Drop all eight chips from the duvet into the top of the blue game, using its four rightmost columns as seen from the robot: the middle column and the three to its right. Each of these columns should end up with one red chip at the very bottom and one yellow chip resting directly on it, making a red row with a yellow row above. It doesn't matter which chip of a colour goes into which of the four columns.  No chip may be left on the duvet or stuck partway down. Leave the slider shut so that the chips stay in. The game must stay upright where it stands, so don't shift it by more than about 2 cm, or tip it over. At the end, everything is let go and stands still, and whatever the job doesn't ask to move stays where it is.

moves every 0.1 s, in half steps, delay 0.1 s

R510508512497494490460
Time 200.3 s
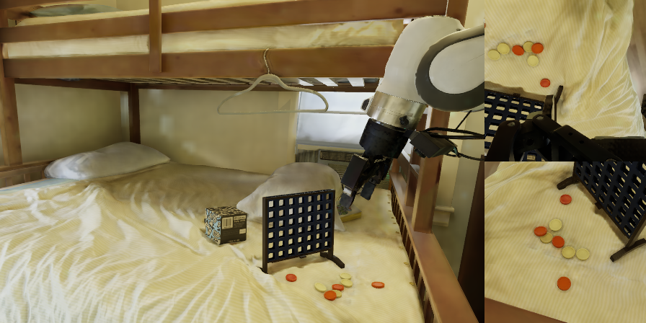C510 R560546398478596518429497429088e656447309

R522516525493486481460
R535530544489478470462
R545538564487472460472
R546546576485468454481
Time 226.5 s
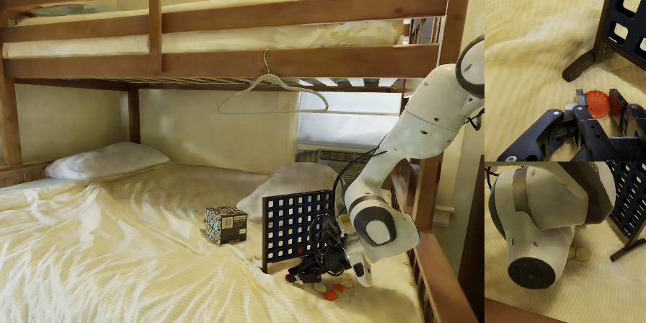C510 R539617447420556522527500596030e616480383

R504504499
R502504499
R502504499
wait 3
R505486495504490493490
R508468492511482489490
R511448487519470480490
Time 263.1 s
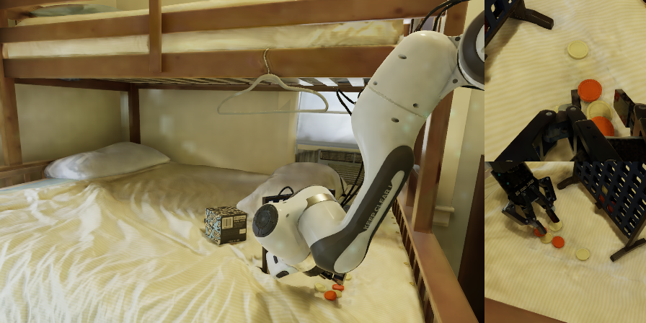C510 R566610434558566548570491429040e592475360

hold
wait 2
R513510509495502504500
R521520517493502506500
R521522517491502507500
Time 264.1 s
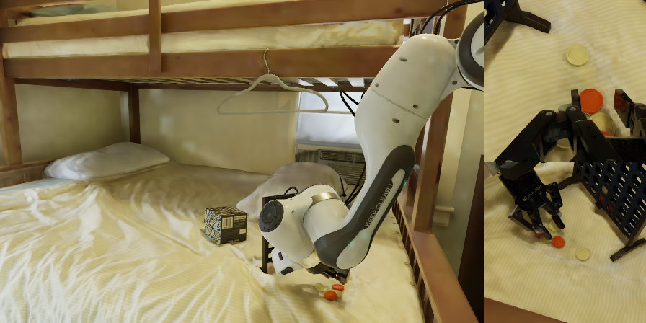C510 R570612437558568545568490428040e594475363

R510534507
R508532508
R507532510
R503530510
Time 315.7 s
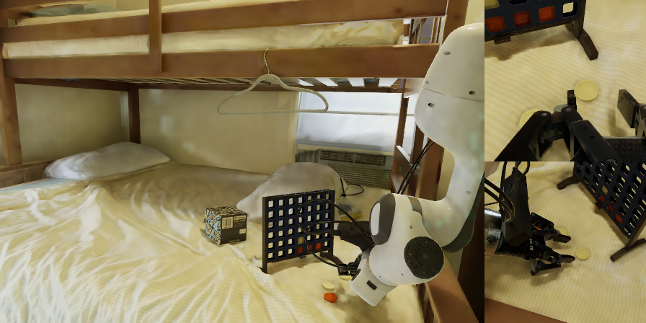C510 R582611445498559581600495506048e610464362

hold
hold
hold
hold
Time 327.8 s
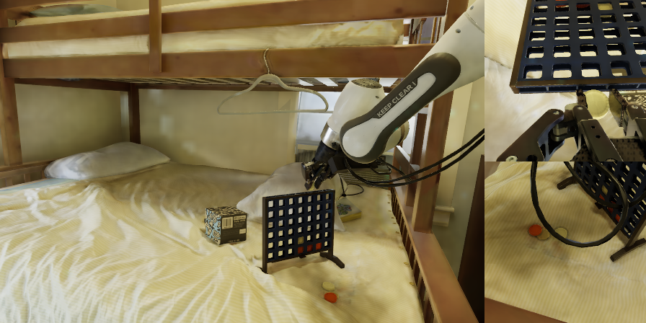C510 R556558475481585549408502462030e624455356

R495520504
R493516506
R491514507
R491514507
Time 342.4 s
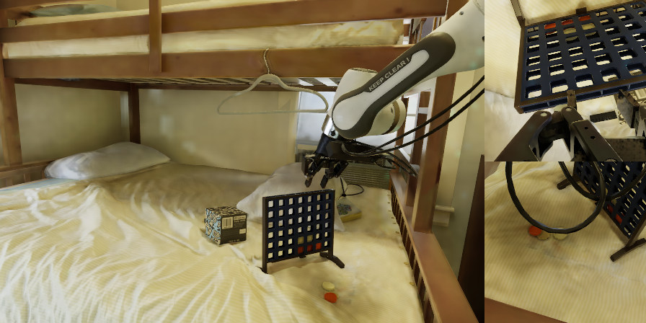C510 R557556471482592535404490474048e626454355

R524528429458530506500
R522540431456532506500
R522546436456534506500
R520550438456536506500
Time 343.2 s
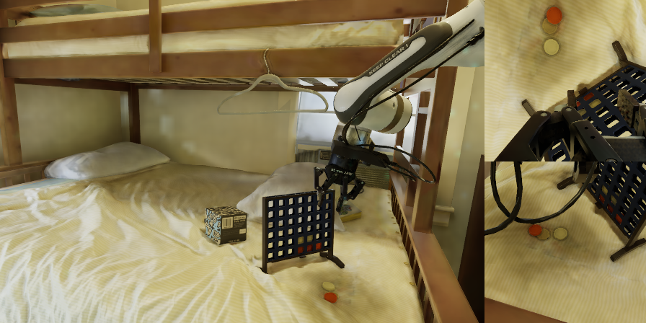C510 R563568448478597495403479511048e628454355

R510570456454534505500
R509572458454534505500
R508572462454536505500
R506572469454536505500
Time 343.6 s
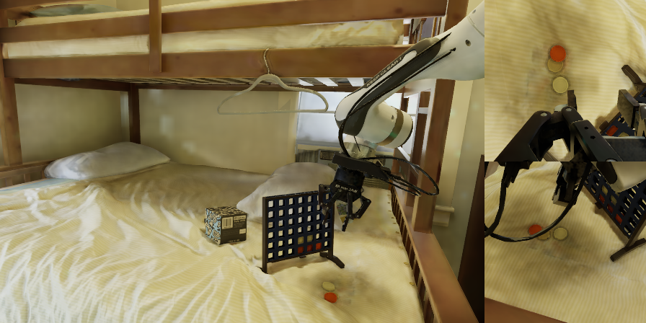C510 R565578439472593477407479530048e627456361

R505574472453536503500
R502574477453534503500
R501576481453534503500
R500580485453534503500
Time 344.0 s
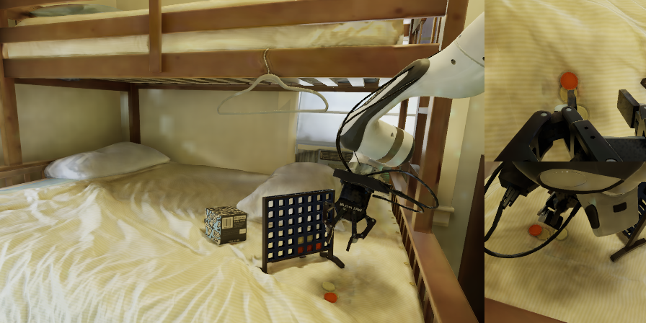C510 R567589433464585462414485549048e627461368

R499578490455532502500
R499560498463526502500
R497552503469522500500
R495542505473518499500e492548546
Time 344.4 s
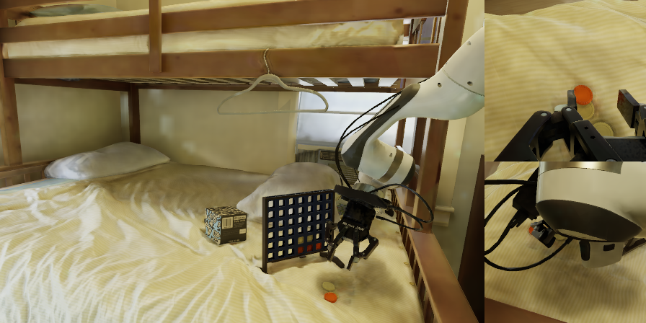C510 R567599429455575452422492562048e628468377

R495538505477516498500
R498534507479514498500
R502532508482512495500
R507528509484510494500
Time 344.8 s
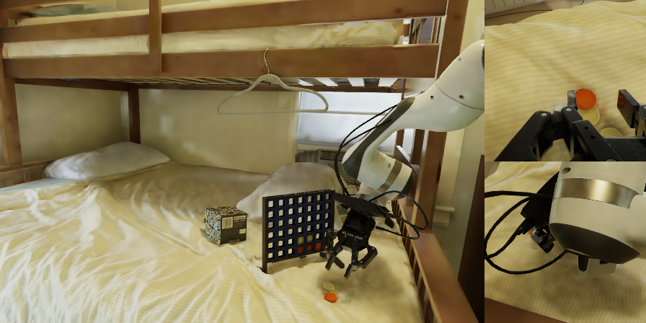C510 R566604428450569448426496567048e628473382

R507526510484510494500
R507526510484510494500
R507526510484510494500
R509524510486508496500
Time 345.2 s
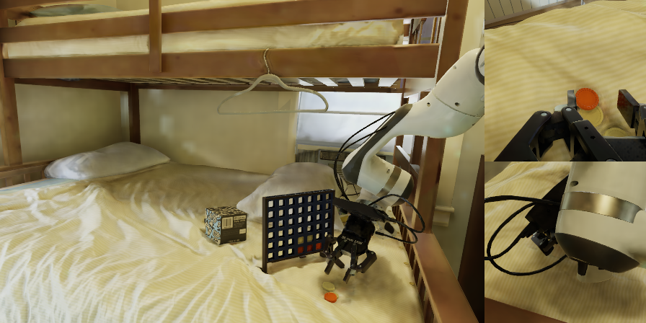C510 R566606428448567447428499569048e628476384

R509520510490506494500
R508514508492504494500
R507510509494504493500
R507506509494504493500
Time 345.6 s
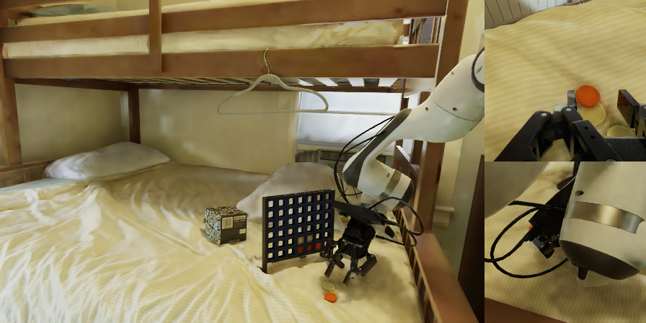C510 R566608428446565446429501571048e628478386

R507506509494504493500
R508508506494502493500
R507508504496500495500
R504508501
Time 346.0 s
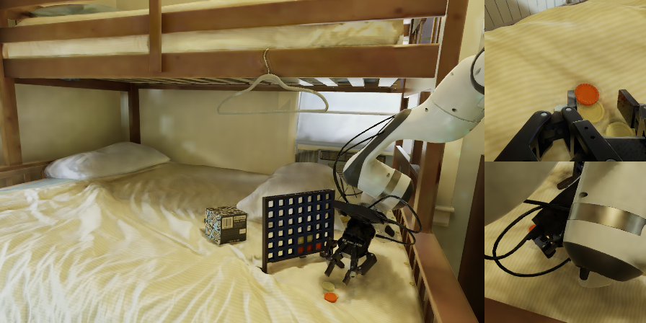C510 R566608429446564446431503572048e628479387

R501506498
R501504496
R501500496
hold
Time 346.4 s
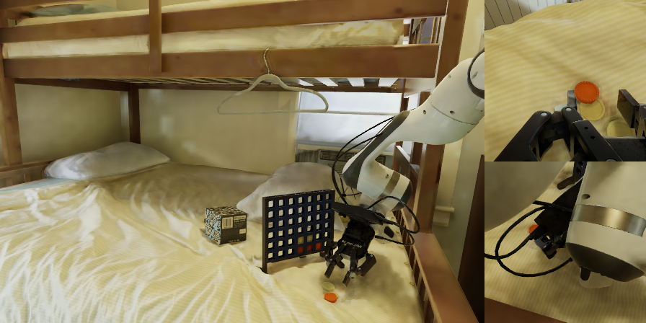C510 R566609429447564445431504572048e627480387

R504498499
R504498501
R504498501
hold
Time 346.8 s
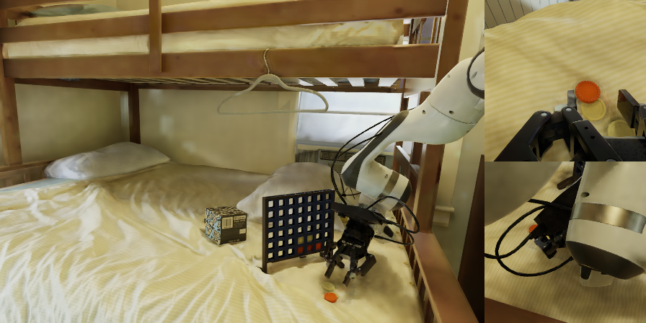C510 R566610429448565445430505571048e627480387

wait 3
R490506486
R483514476498500501500
R481514476
R478522473
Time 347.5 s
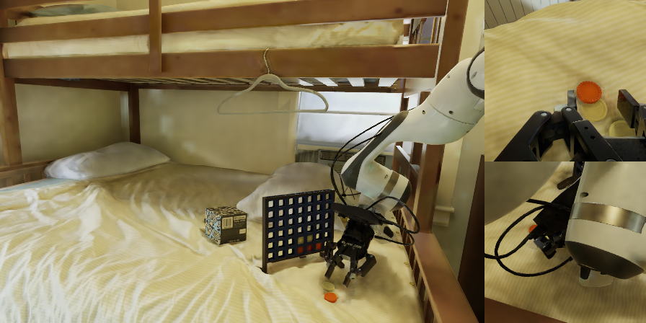C510 R566610428448565444430505571048e627480387

R477526477
R478530481
R477530486
R480530487502506499500
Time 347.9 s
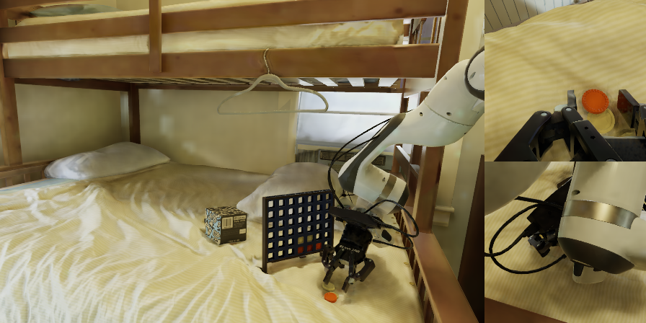C510 R564612425449564442429506570048e626480387

R481528491502506501500
R481526493502506501500
R482524497502506501500
R485524498503506503500
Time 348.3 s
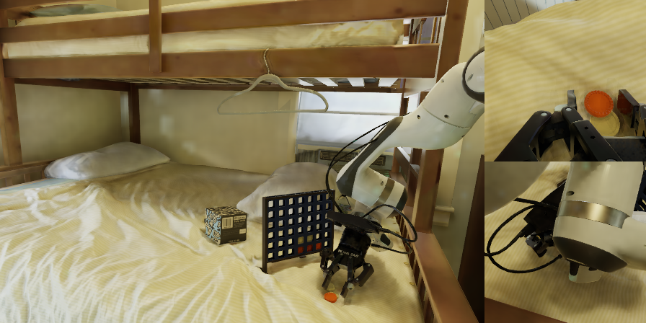C510 R563614423450565442429507570048e625481387

R485520498503506503500
R485518500503506503500
R485514500503506503500
R485512500503506503500
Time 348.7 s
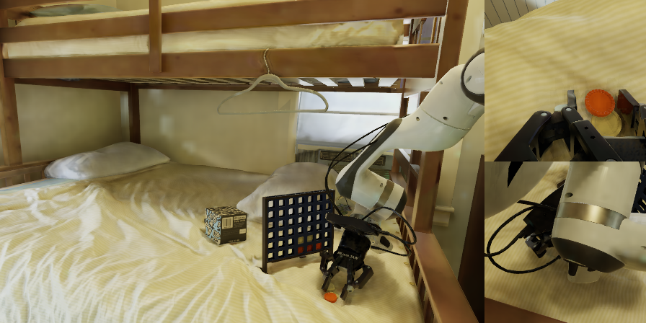C510 R563615423450565443429507570048e625482388

R485512500503506503460
R485512500503506503460
R489510499501504504460
R493508498501502504465
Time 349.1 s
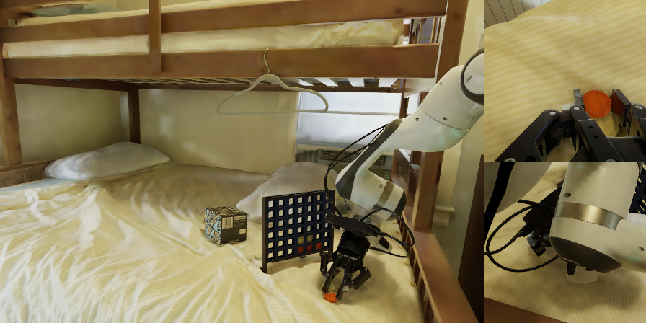C510 R562616424449565444430507571035e625482388

R498506499501500502471
R500504500501500502471
R500504500500498500471
hold
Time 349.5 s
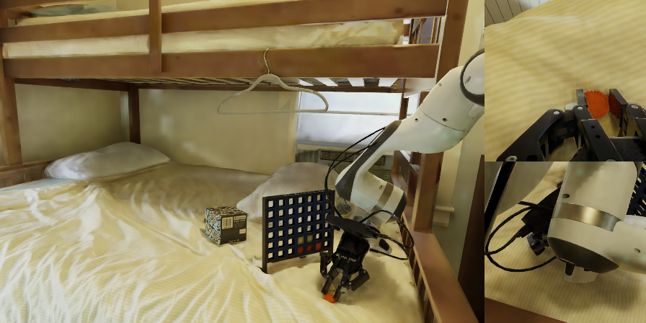C510 R561617423447564444431506572029e625482388

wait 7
R503484503510492499490
R504466505520484497490
R508438512530476496490
R511408518540472493490
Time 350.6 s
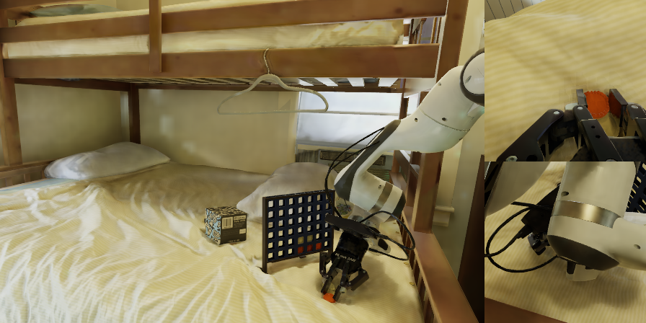C510 R561616424450566445428502569029e624481387

R517386524543470492490
R523372525545468491490
R532372526545468491490
R537378529543468492490
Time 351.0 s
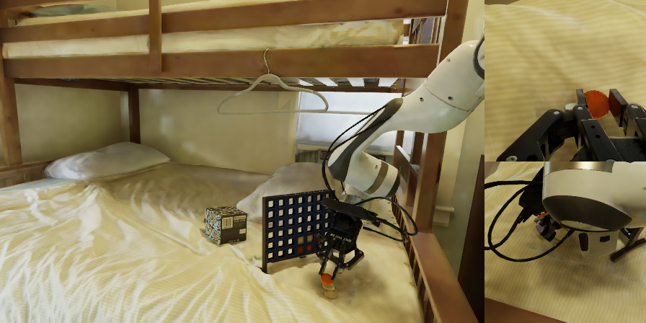C510 R560605430459578452418491556029e623473380

R542386532543470492490
R543392536543470492490
R542398538543468492490
R540398541543468492490
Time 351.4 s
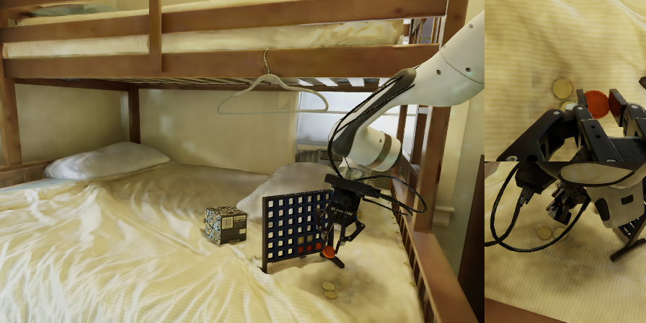C510 R563590438469588465410484539029e624464371

R537400544543468492490
R536402546543468492490
R536404548543468492490
R537404550543468492490
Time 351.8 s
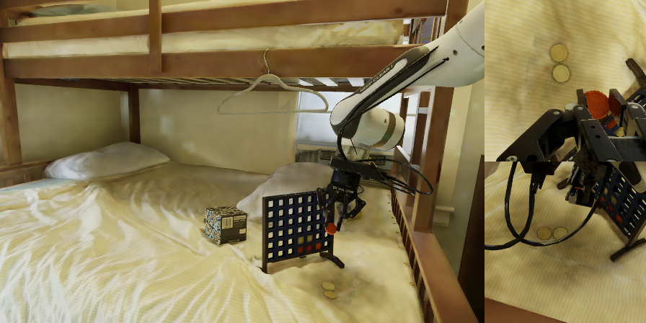C510 R566579446476594478404480522029e626459365

R535406552542468494490
R535408557542468494490
R533412559542468494490
R532414564543468492490
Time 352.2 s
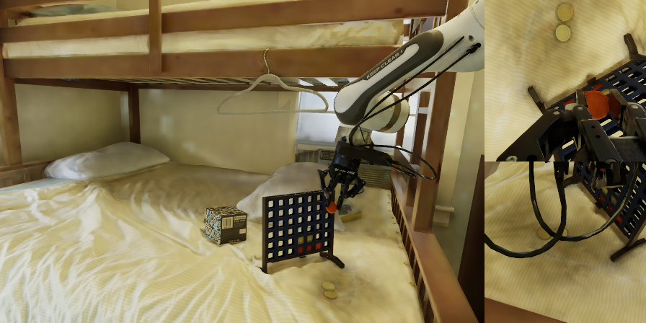C510 R569567458481598498402481499029e627456359

R527418567543468492490
R526420570542468493490
R520430573540468493490
R518442572536472494490
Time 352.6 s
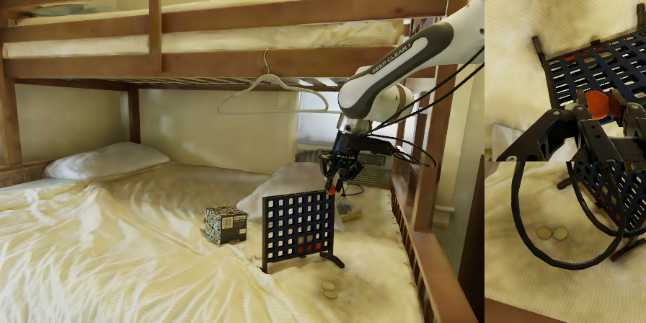C510 R571557469483597516403486480029e629454357

R515454562529476494490
R513478548526480495490
R509496541524482495490
R510508535520484497490
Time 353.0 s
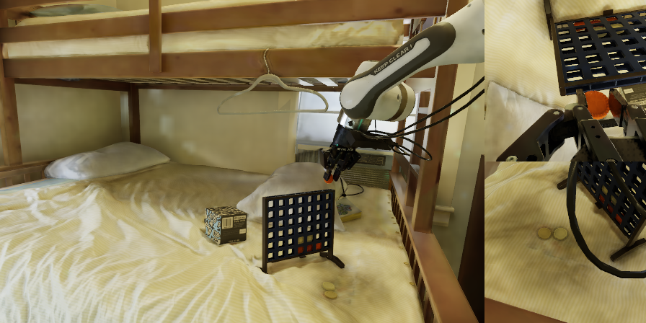C510 R571552478482594529406492466029e629454357

R511514526517488495490
R513510517513492496490
R515506510512492497490
R516504504512492497490
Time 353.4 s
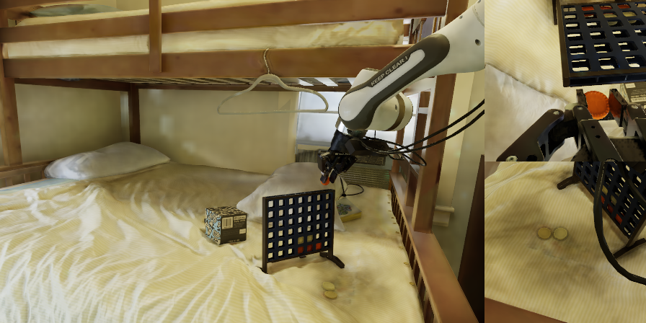C510 R570556483481592535408496460029e628456359

R516504500512492497490
R518506497512494497490
R518502497510494497490
R516498498505496496490
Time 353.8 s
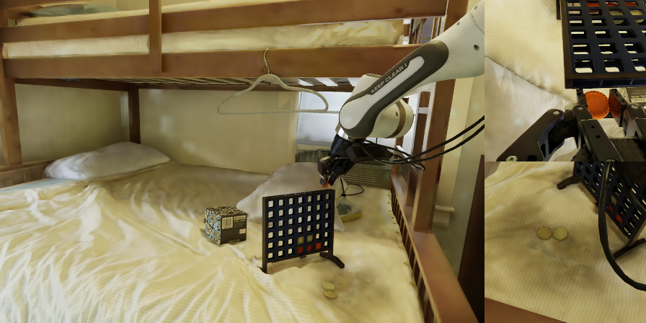C510 R570558483480590538410498457029e628456360

R516492498
R516488498
R516486498
R516486498
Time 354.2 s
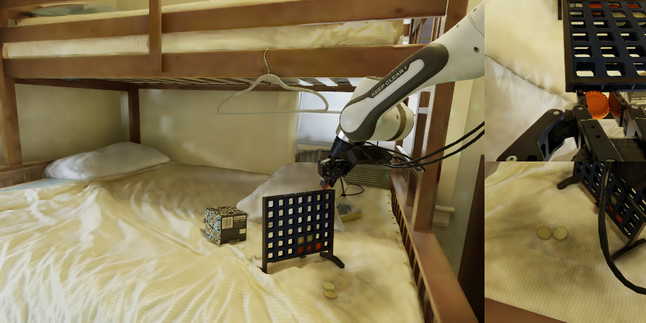C510 R570559483480590539410499456029e627456360

R514486498
R511488495
R509488493
R504492491
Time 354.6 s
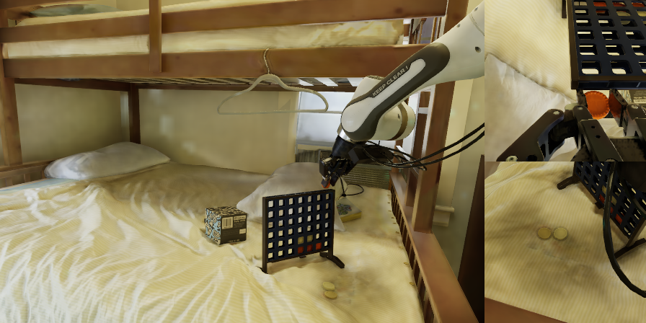C510 R572558484481590539410500456029e628456360

R502496491
R500500494
R499502496
hold
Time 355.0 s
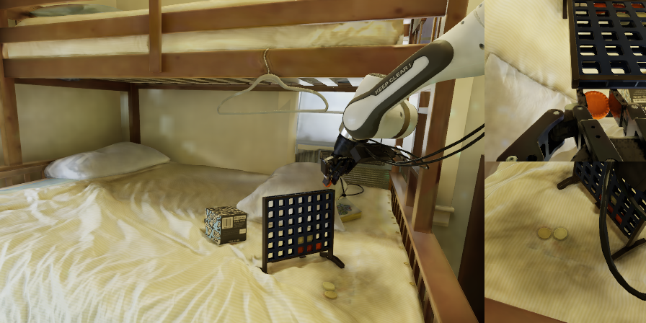C510 R572557483481590540410500456029e628455359

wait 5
R501506502
R501512502
R501516502
R498520501
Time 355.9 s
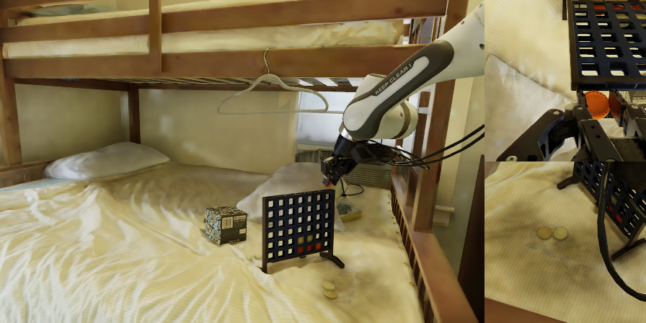C510 R572557483481590539410500456029e628455359

R499522502
R497524505
R496520507
R496516509
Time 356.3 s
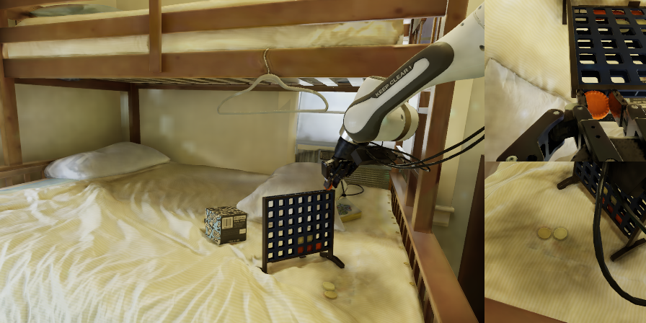C510 R573559482481590539410500456029e628455359

R496516507
R496516507
R496516507
R496516507
R496516507
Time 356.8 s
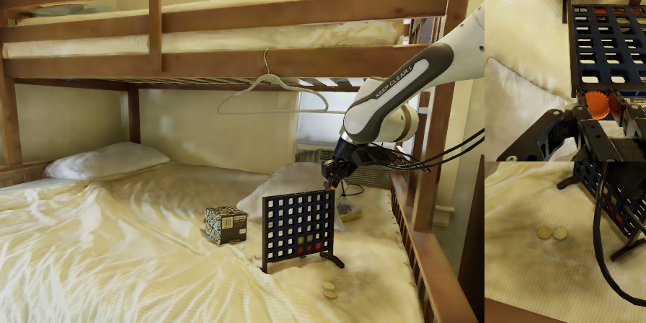C510 R573559482481590539410500456029e628455359

R497514505
R499514502
R498512501
R497500503
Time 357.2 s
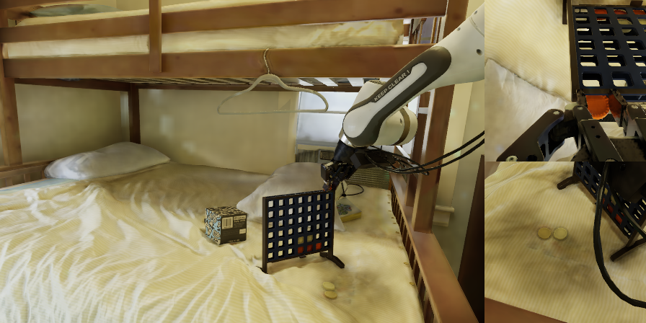C510 R572562482481590539410500456029e628456360

R498494501
R498494501
R498494501
R498494501
R498494501
R498494501
R500494500
R500494500
R501494502
R501496502
